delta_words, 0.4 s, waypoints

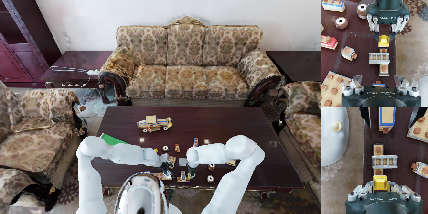R 185 1197 482, 1 100 1, -2 -1 100, 31. L 63 1169 497, 53 85 3, 3 2 -100, 74. Camera 1262, -2 71 70, 100 3 0

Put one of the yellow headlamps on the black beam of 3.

R left 7 down 9 near 2 ccw 1 close 31 L left 5 up 1 tipaway 0 open 1
